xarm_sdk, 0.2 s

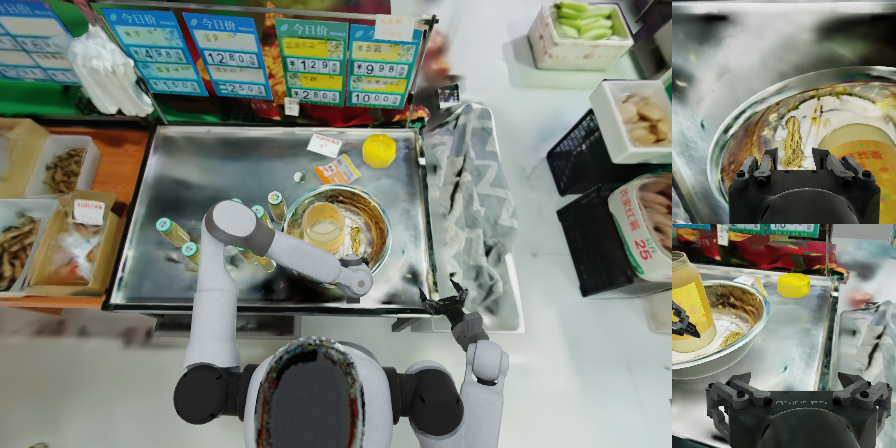R 307 -340 192, 80 22 -55, 27 -96 0, 102. L 402 -92 124, 45 -8 -89, 0 100 -9, 41. Camera 43 -29 1297, 38 0 -92, 2 -100 0
right.set_servo_cartesian([307.1, -340.0, 191.6, 179.9, -56.7, 15.8])
right.set_gripper_position(850)
left.set_servo_cartesian([401.5, -91.9, 124.3, -174.2, 26.9, -177.5])
left.set_gripper_position(346)

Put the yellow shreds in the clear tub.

left.set_servo_cartesian([423.9, -94.8, 78.9, -174.7, 26.8, -177.4])
left.set_gripper_position(336)
